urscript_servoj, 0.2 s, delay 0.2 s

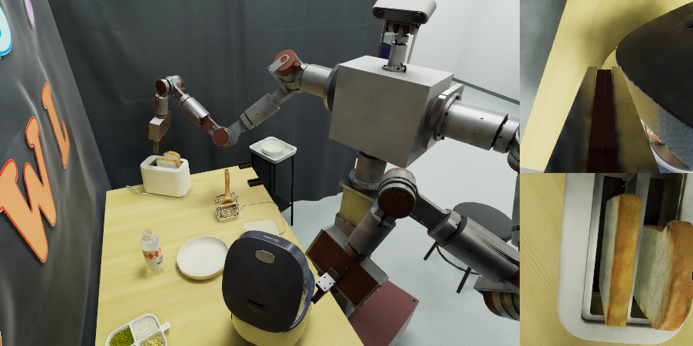R joints 138 -62 -32 -79 -27 110 -25, 398 -856 278, 15 -18 -97, -76 -65 0, 75. L joints -144 -73 151 -107 -47 94 -69, 561 192 377, 30 -24 -92, -8 -97 23, 0. Torso joints 140. Base. Camera 951 409 1010, -57 -60 -56, -72 69 0
servoj([2.4108, -1.0879, -0.5591, -1.3746, -0.4702, 1.9131, -0.4288]) # right
rq_move(27) # right
servoj([-2.5123, -1.2673, 2.6354, -1.8654, -0.8117, 1.6408, -1.2004]) # left
rq_move(255) # left
set_torso([0.140])
set_base([0.000, 0.000, 0.0000])

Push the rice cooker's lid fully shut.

servoj([-2.4892, -1.5102, 2.4752, -1.6462, -0.7129, 1.7677, -1.0983]) # left
set_base([0.000, 0.000, -0.0026])
